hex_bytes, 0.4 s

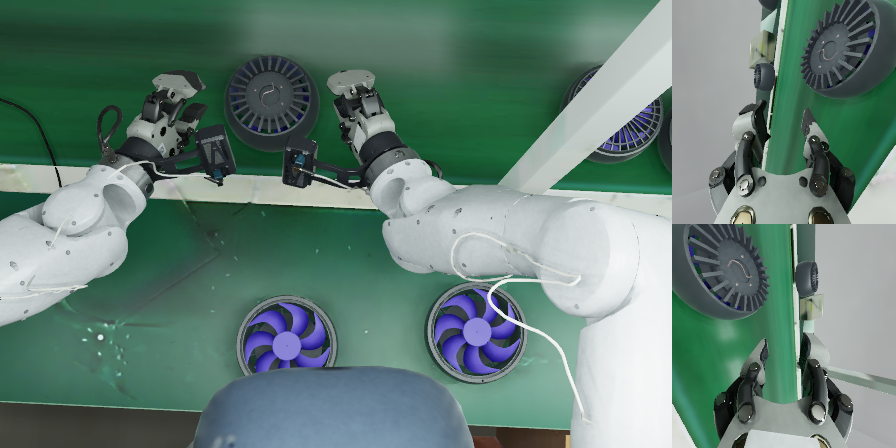R 9 1167 366, -40 43 81, 8 -86 50, 44. L -191 1166 359, 44 39 81, 15 86 -49, 45. Camera 1288, 0 99 16, 100 0 0

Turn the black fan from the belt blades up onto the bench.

7FD82E8A67138F86E0A077E47D68A58B78E69689FA
